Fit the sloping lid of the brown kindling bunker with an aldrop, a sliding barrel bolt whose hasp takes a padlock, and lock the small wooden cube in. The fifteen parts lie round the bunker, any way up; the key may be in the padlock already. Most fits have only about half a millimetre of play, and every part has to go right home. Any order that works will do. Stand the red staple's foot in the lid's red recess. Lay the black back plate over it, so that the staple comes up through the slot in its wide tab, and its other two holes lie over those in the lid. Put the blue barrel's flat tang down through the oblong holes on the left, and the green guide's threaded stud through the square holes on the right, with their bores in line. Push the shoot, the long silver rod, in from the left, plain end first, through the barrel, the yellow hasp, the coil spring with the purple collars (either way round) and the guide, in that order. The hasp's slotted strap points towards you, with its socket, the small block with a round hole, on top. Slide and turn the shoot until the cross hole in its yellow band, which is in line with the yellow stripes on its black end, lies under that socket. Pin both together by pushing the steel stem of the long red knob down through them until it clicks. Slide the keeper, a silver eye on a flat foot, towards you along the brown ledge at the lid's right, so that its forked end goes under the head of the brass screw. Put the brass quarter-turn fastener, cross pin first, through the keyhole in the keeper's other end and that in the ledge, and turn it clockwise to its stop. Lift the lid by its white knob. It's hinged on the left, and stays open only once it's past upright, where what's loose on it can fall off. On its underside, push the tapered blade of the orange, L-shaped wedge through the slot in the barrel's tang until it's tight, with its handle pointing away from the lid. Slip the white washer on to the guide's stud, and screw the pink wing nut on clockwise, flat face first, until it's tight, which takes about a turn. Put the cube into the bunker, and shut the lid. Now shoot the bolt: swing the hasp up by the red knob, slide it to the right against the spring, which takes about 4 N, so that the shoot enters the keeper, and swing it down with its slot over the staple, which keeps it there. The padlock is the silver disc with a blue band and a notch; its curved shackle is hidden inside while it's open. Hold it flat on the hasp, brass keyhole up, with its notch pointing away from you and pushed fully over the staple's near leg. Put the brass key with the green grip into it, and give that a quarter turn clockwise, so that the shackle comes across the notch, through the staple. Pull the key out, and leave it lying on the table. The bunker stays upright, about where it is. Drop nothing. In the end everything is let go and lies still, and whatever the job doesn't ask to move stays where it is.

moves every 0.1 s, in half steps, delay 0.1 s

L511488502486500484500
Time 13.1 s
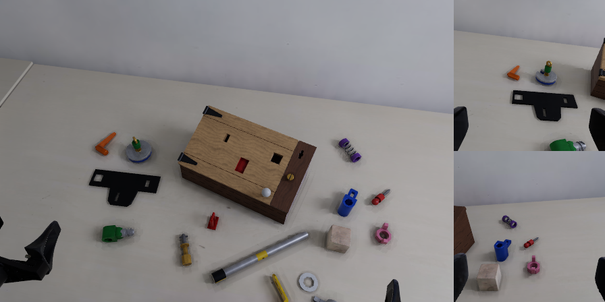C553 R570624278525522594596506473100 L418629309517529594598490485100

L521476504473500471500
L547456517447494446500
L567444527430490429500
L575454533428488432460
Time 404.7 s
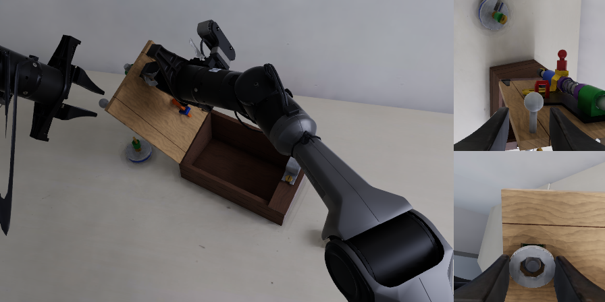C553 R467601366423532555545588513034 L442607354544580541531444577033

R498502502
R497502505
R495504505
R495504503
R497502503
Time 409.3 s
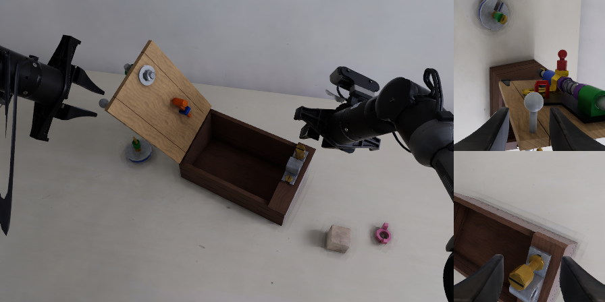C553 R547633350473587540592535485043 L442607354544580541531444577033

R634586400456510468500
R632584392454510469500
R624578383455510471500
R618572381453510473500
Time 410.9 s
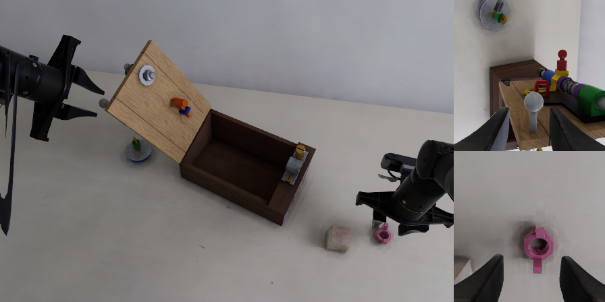C553 R580660320500600501596500471043 L442607354544580541531444577033

R503502497
hold
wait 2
R502516500498500502500
R502534502497502503500
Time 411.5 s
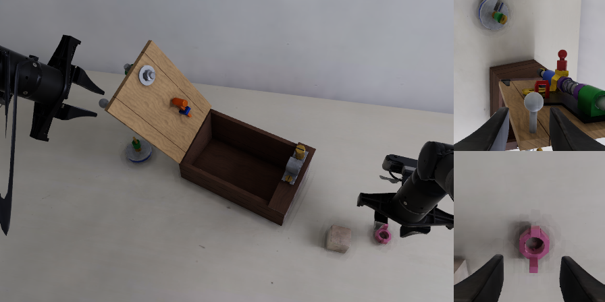C553 R580661319500600500596500471043 L442607354544580541531444577033

R502542502
R498544502
R498538502
R499534504
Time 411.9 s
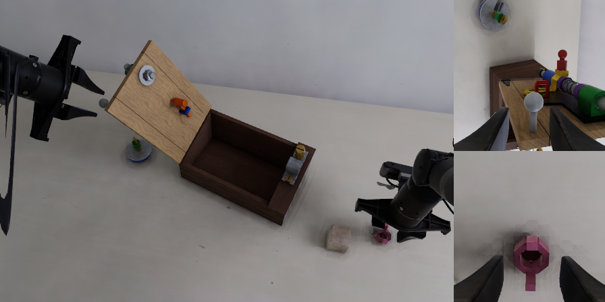C553 R581668319500600499595500470043 L442607354544580541531444577033

R498520502
R498510502
R498502502500502502460
R498500502500502502460
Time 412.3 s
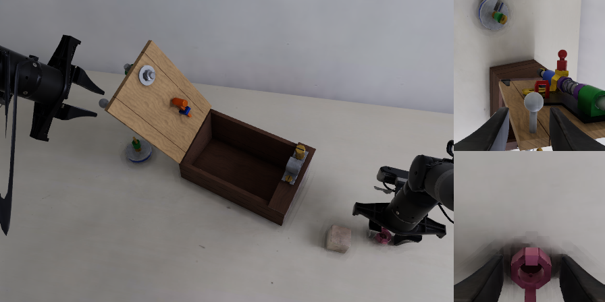C553 R581671319500600499595500470029 L442607354544580541531444577033

R496498501500502502472
R496498501500502502473
R498498500500502502473
R498500502500500502473
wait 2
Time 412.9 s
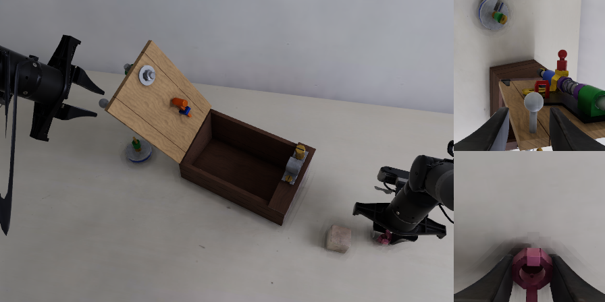C553 R581671319499600499595501469028 L442607354544580541531444577033

hold
hold
R498468500
R496438501
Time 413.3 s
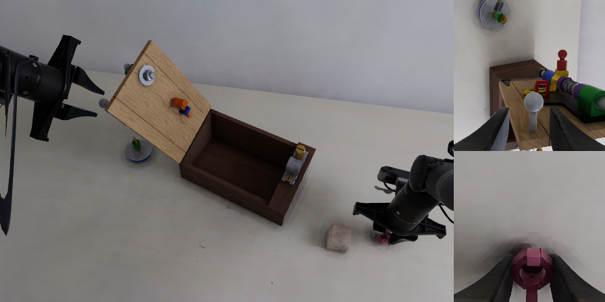C553 R581671320499600499595501469028 L442607354544580541531444577033

R474398532517486503490
R453370565534474505490
R422366592549458508490
R398370606553448511490
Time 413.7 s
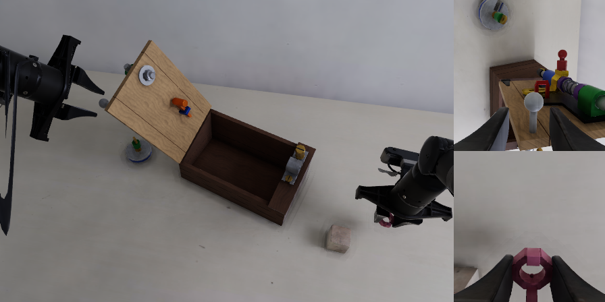C553 R576654328495599513598507479028 L442607354544580541531444577033

R381380603555440511490
R372386599555438511490
R363386595559438510490
R358386590561438509490
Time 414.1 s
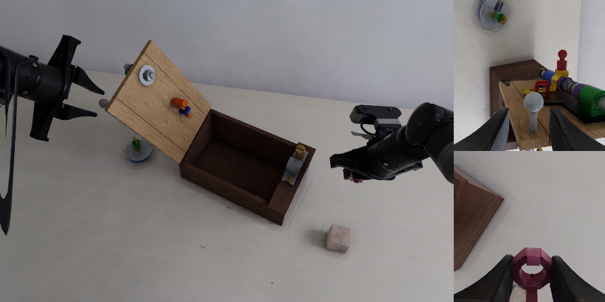C553 R556638343480591535597516516028 L442607354544580541531444577033

R354382580563440507490
R351378571565440507490
R349376559565444507490
R347374551565446507490
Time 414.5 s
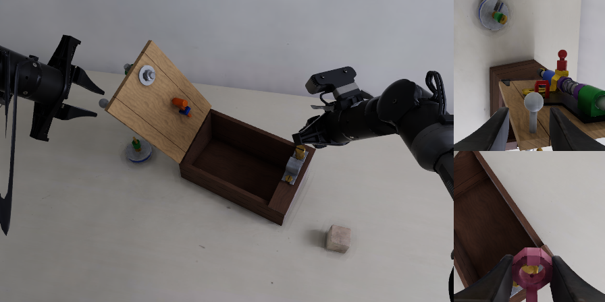C553 R533622355460575552585510552028 L442607354544580541531444577033

R345376539567448506490
R345380529567450506490
R340388518566452504490
R339392510567456506490
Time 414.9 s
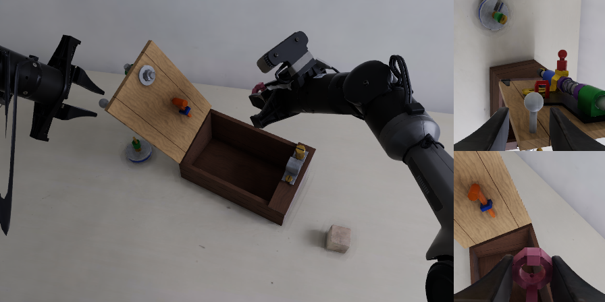C553 R508604361440553560566490575028 L442607354544580541531444577033

R338424500558460504490
R341456493552464503490
R369494497533474501490
R395518504520484500490
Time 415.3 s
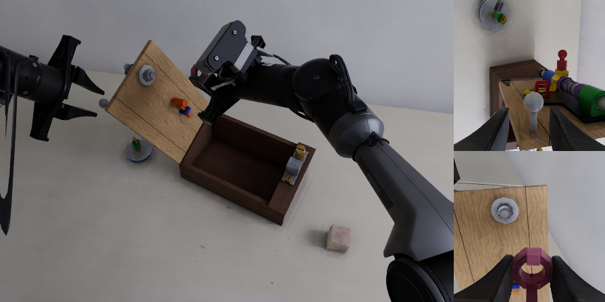C553 R482597361426535557548468582028 L442607354544580541531444577033

R425516512510494500490
R445508518506500501490
R461496517
R470492513
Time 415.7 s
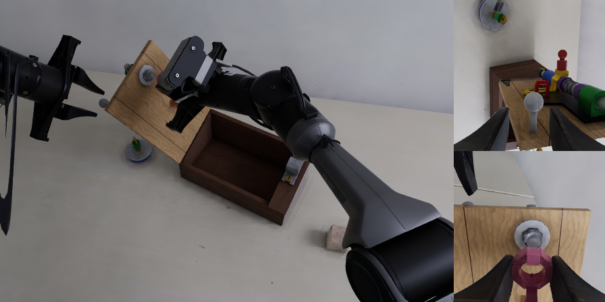C553 R471601364424533556545465582028 L442607354544580541531444577033

R481492506
R488490501
R494488499
R496488499
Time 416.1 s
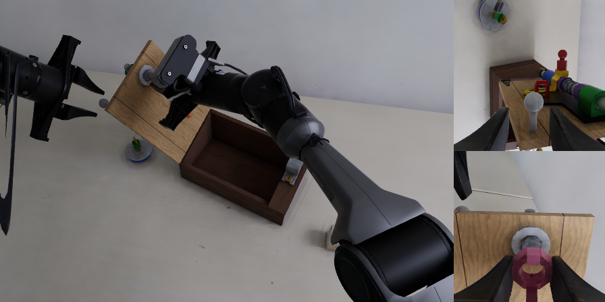C553 R470602365424533556546465582028 L442607354544580541531444577033

R496488499
R495488497
R495490497
R498492498
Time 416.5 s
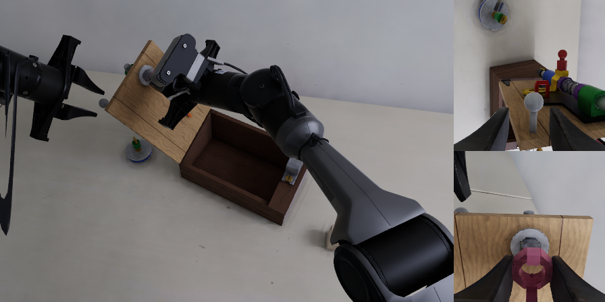C553 R469601365424533557546465582028 L442607354544580541531444577033

R500492498
R500494500
R500494500
R500496500
R500496498
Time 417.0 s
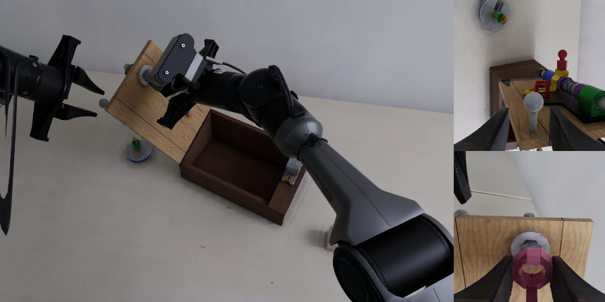C553 R469601365424533557546465582028 L442607354544580541531444577033

hold
hold
hold
hold
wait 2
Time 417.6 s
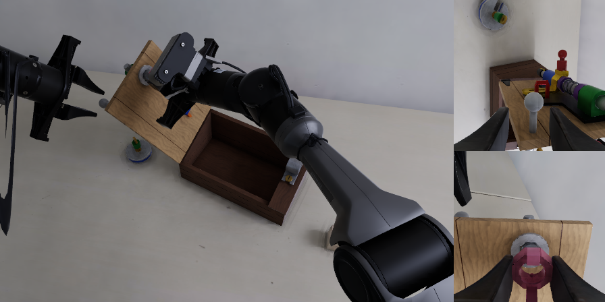C553 R469600364424532557546464581028 L442607354544580541531444577033

hold
R498506502
R497508503
R495508505
R493510506
R491510508
R490512508
R493512508
R495512507
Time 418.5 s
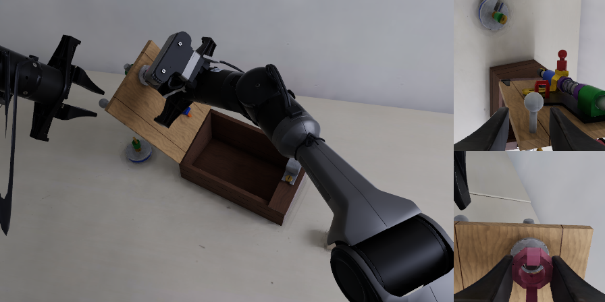C553 R468600365424532557546464581028 L442607354544580541531444577033

R497512507
R499512506
R499512504
R499512504
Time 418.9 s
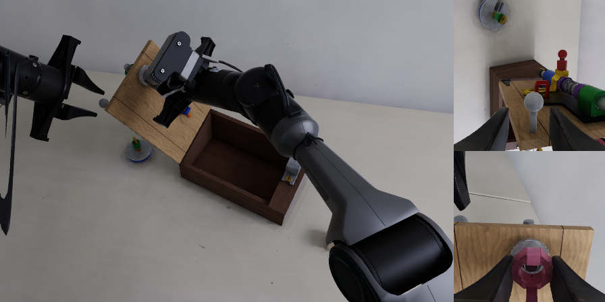C553 R467600365424532557546464581028 L442607354544580541531444577033

R499510504
R500506502
hold
hold
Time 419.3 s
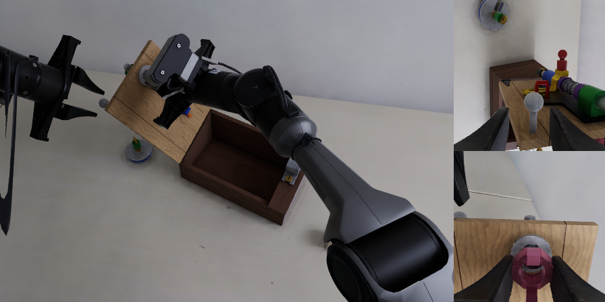C553 R467602366424533557546465581028 L442607354544580541531444577033

hold
R498500502
R495500505
R493500506
R493502506
R493504504
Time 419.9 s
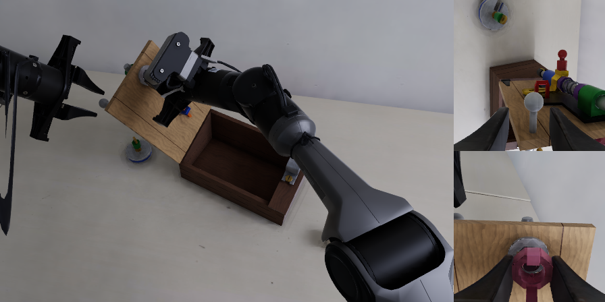C553 R467601367425532557546464581028 L442607354544580541531444577033

R490506502
R490506502
R492506502
R492506502
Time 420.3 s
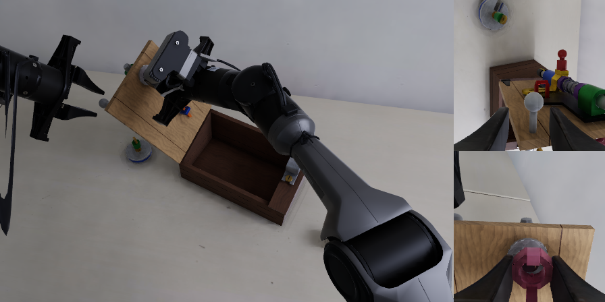C553 R467601367425533557546464581028 L442607354544580541531444577033

R492506502
R492506502
R492506502
R492506502
R492506502
R492506502
R492506502
R492506502
R492506502
R492506502
R496506501
R502506500
R502506500
R502506498
R502506498
R502506498
